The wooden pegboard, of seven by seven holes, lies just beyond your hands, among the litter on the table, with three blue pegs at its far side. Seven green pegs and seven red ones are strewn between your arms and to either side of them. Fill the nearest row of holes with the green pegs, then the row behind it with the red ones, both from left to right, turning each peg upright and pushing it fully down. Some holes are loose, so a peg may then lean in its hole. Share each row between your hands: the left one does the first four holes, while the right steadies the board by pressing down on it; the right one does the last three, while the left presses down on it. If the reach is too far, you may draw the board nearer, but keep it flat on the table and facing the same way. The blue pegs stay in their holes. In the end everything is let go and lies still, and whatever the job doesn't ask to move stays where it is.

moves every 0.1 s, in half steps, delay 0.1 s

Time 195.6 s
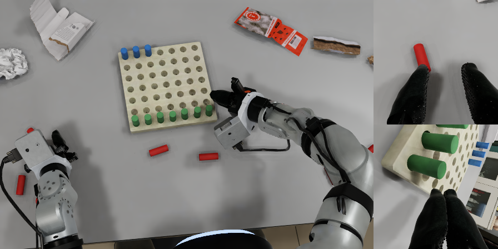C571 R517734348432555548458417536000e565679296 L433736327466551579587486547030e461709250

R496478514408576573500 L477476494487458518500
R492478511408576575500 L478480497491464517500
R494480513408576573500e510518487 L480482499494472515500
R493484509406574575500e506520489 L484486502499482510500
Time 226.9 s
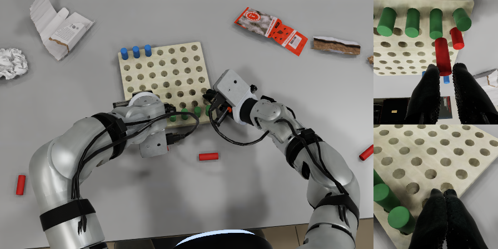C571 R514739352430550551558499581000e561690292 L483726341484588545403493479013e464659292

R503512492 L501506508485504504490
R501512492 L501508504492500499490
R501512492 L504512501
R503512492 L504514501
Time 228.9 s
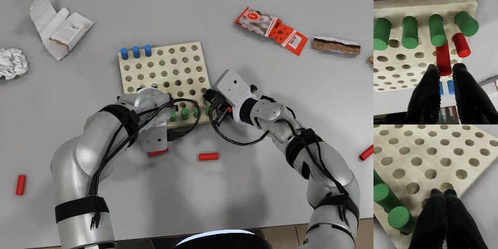C571 R514739352430550551558499581000e561690292 L483730343482591538402487483012e470662294

R501512492 L500502500501500492490
R501512492 L500502500502500486490
R501512492 L500506500502500488490
R503512492 L502512498
R503512492 L502516498
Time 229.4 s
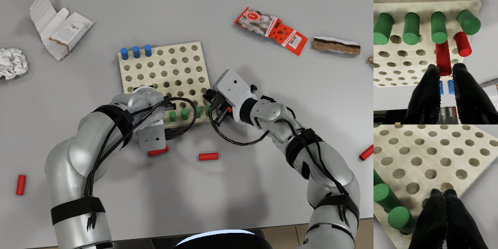C571 R514739352430550551558498581000e561690292 L483730343487591539402493482012e468662293

R503512492 L500514500
R503512492 L496512499
R503512492 L496510499
R501512492 L494510501
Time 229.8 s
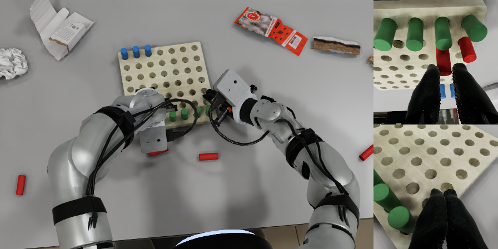C571 R514739352430550551558498581000e561690292 L484732343488591539402494483012e468663293

R501512492 L494510501
R501512492 L494510501
R503512492 L496512501
R503512492 L496514499506500503490
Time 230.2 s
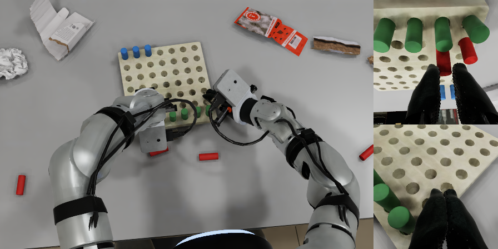C571 R514739352430550551558498581000e561690292 L484733343488591539402494482012e469664293

R503512492 L496516497514500504490
R501512492 L497518491519500505490
R501512492 L499520490521502507490
R503512492 L501514492514502504490
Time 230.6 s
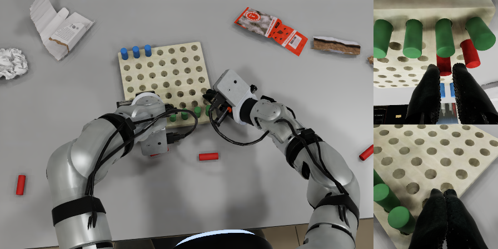C571 R514739352430550551558499581000e561690292 L484734344487587547402495481012e468665293

R501512492 L501510494506502503490
R503512492 L499508494
R503512492 L499508494
R503512492 L499508494
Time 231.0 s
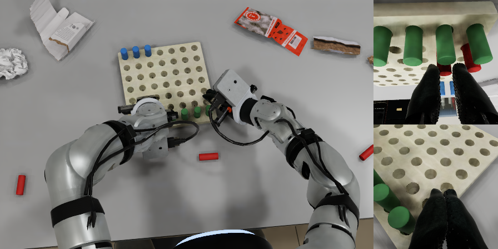C571 R514739352430550551558499581000e561690292 L484735343486585551402495481012e467666293

R503512492 L499506496
R503512492 L499506496
R503512492 L499506496
R503512492 L499504496
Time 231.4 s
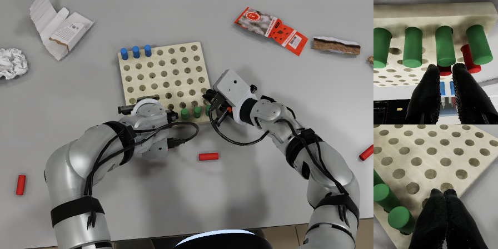C571 R514739352430550551558499581000e561690292 L484735343485585551402494481012e467667293

R503512492 L499504496
R501512492 L501502496
R503512492
R503512492 L500500498500500500514
R503512492 L500500500500500500506
R503512492 L500490500
R503512492 L499476508
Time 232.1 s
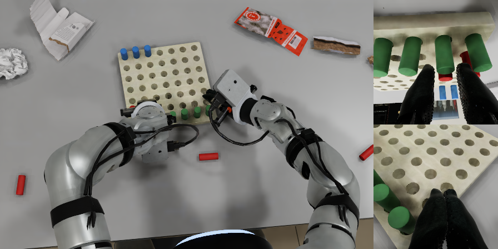C571 R514739352430550551558499581000e561690292 L484737342486586550402494482019e466667293

R503512492 L501464506
R503512492 L505456505
R503512492 L500460498505490495500
R503512492 L496466489508482489500
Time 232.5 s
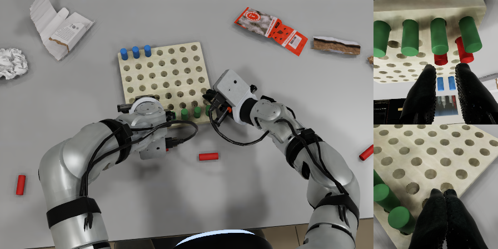C571 R514739352430550551558499581000e561690292 L483732342485585551402493482018e465664292

R503512492 L479478475515470482500
R503512492 L469486463519464479500
R503512492 L460494454522462477500
R503512492 L460496454522464475500
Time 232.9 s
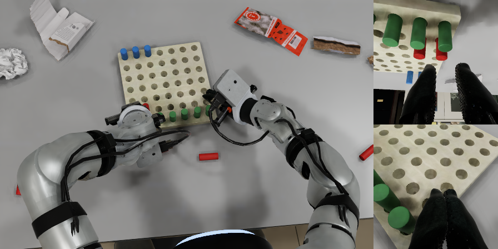C571 R514739352430550551558499581000e561690292 L477730337482583553407503464018e457663289

R503512492 L456496453524464475500
R503512492 L452498453524464473500
R503512492 L450496454524466473500
R503512492 L448496456524466471500
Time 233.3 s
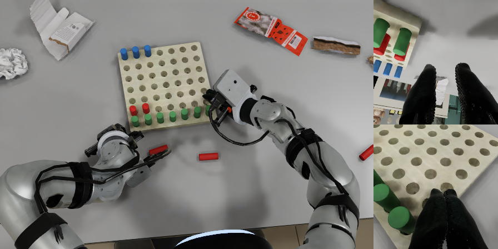C571 R514739352430550551558499581000e561690292 L467731327480580557420520444018e448666283

R503512492 L470494473519480481500
R503512492 L470494473519480481500
R503512492 L462494470520480477500
R503512492 L462496470515480480500
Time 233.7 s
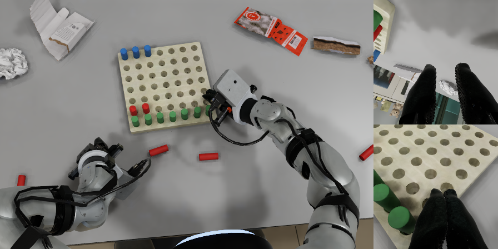C571 R514739352430550551558499581000e561690292 L458732320480577561433534434018e441669275

R503512492 L463494474517482478500
R503512492 L460498468518480476500
R503514492 L452498469515480478500
R503514492 L459494474518482476500
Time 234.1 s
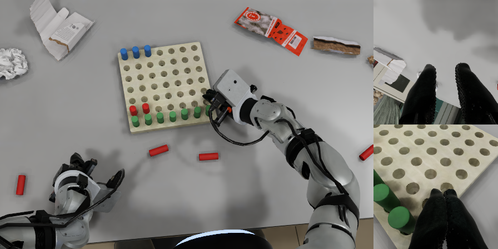C571 R514739352430550551558499581000e561690292 L449733313480574564447547429018e435670264

R503512492 L454496471516480472500
R501512492 L456500471514482476500
R501512492 L459498478516480472500
R503512492 L453498475519478470500
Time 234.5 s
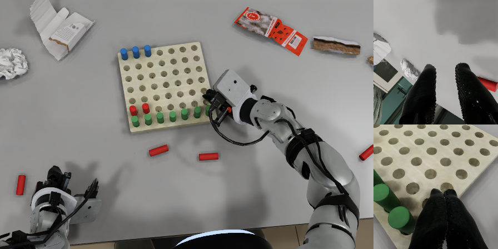C571 R514739352430550551558499581000e561690292 L440733307483571568462559429018e433667254

R501512492 L446500472519472464500
R503512492 L449498476520472462500
R503512492 L458498484520474459500
R503512492 L460498484518474460500
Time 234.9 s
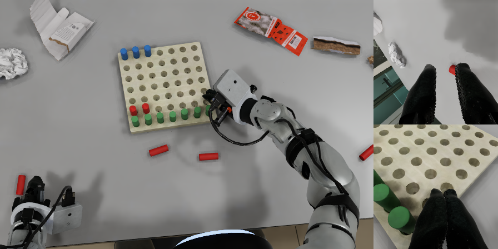C571 R514739352430550551558499581000e561690292 L432733302487567573486571431018e432664248

R503512492 L466498487516474458500
R503512492 L470498487516474460500
R503512492 L477498491510482473500
R503512492 L479498493510482473500
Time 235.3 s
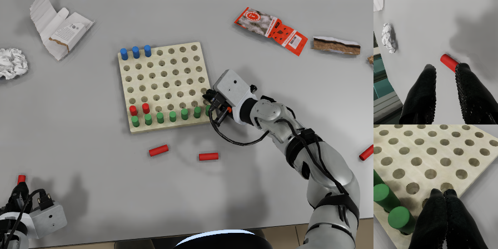C571 R514739352430550551558499581000e561690292 L427733300492563577513577438018e432663246

R503512492 L481500493511482469500
R503512492 L481500493508484475500
R503512492 L483500493508484471500
R503514492 L481500493509482465500
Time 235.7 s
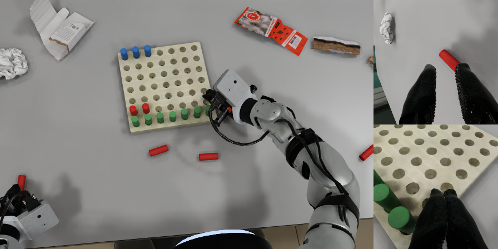C571 R514739352430550551558499581000e561690292 L425733300495560580530577444018e432664246

R503512492 L481502491510480457500
R503512492 L483500493511480455500
R501512492 L482500495510480457500
R503512492 L482500497508480457500
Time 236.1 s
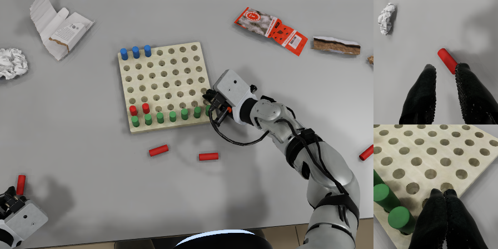C571 R514739352430550551558499581000e561690292 L423734299502556583554569452018e432668246

R503512492 L484498498504462432500
R503512492 L486496498500442407500e501514480
R503512492 L486492500498428391513e501504478
R503514492 L487488506501424387513
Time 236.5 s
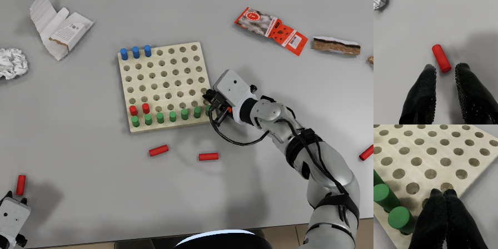C571 R514739352430550551558499581000e561690292 L422736297507555583587538468020e432671245

R503512492 L488486510503448426508
R503512492 L488494500501472466500
R501512492 L490498497499490492500
R503512492 L493500493
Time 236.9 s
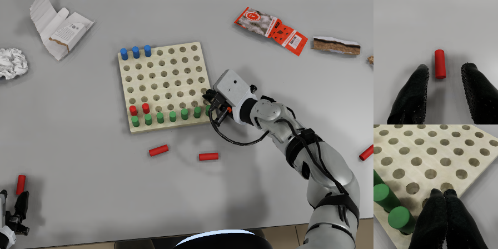C571 R514739352430550551558499581000e561690292 L421734299505551586600500494030e432671243

R503512492 L493502493
R503512492 L493502493
R503512492 L493502495
R503512492 L497500495
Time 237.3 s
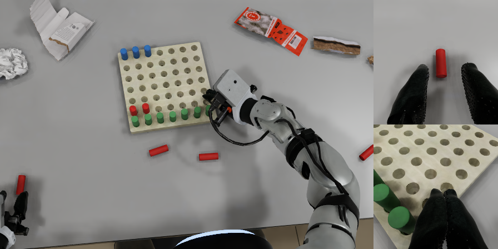C571 R514739352430550551558499581000e561690292 L421734299504551586600499496030e432671243

R503512492
R503512492
R503514492
R503514492
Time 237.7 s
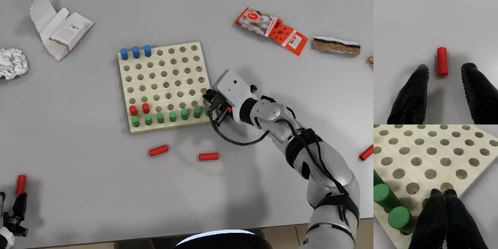C571 R514739352430550551558499581000e561690292 L421734298504552585600499496030e432671243

R503512492
R501512492 L499512508
R501512492 L500522514
R503512492 L497532520
R501512492 L497532520500502502500
R501512492 L496528514
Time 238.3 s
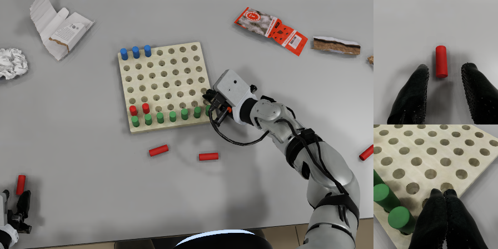C571 R514739352430550551558499581000e561690292 L421738301505552585600498496030e433675244

R503512492 L495522509
R503512492 L495516505
R503512492 L497512506
R503514492 L497506504500500502470
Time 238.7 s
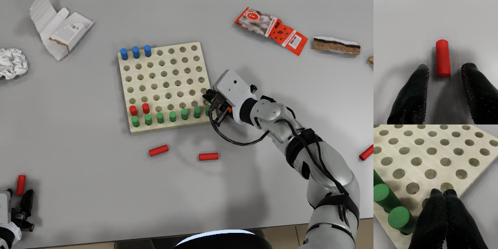C571 R514739352430550551558499581000e561690292 L421742302505552585600498495030e434679245

R503512492 L497504504500500500470
R503512492 L502504502500500500483
R501512492 L500504502500500500489
R503512492 L502502502500500500489
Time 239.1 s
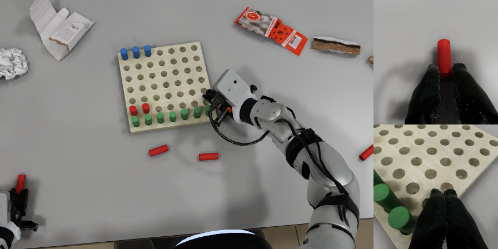C571 R514739352430550551558499581000e561690292 L420742302505552585600499495012e434680246

R503514492 L502502500500500500489
R503512492 L502488500
R503512492 L502474500
R501512492 L504450501
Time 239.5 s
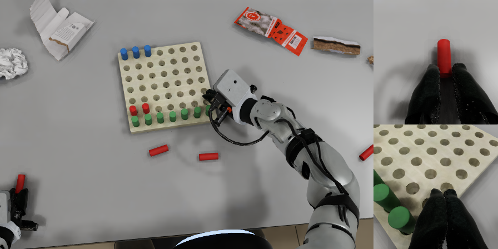C571 R514739352430550551558499581000e561690292 L420741302504552585600499496012e434679245

R503512492 L504436503
R503514492 L508454501
R503512492 L510480503
R503512492 L508494503
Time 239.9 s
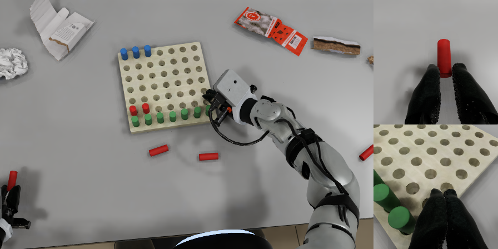C571 R514739352430550551558499581000e561690292 L420733302504553585600499496012e432671244

R501512492 L501494504
R503512492 L501494504
R503514492 L499494504
R503512492 L500496502
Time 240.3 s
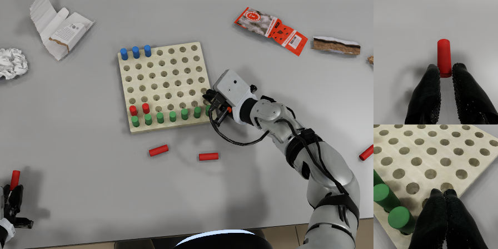C571 R514739352430550551558499581000e561690292 L421733302505553585600498496012e432670244

R503512492 L500496502
R501512492
R503512492
R503512492
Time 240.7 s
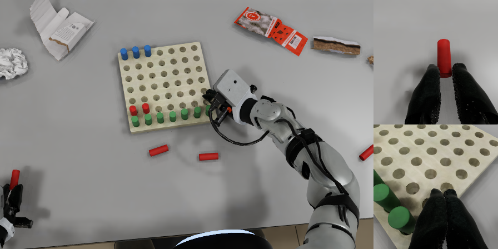C571 R514739352430550551558498581000e561690292 L421733302505552585600499495012e432670244

R503512492
R503512492 L500500500500524540490
R503512492 L500500500502548579490
R503512492 L500502498502568607490
R503512492 L505506495501572613490
R503512492 L505508493501572615490
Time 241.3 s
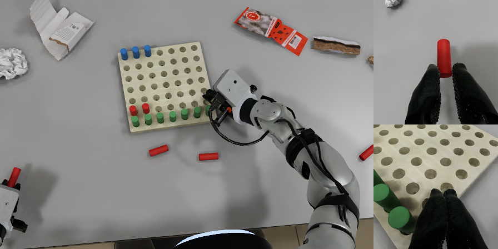C571 R514739352430550551558498581000e561690292 L420731303504552586586542471012e432670245

R503512492 L504510488501572617490
R503512492 L509502495497558590490
R503512492 L521492505493546564490
R503514492 L540480518490534543490
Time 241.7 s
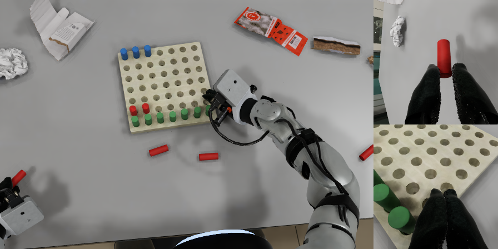C571 R514739352430550551558498581000e561690292 L422731304505553584530580448012e432668246

R503512492 L553474526488532537490
R503512492 L564472534489530533490
R501512492 L569472537491528531490
R503514492 L554480528494520525490
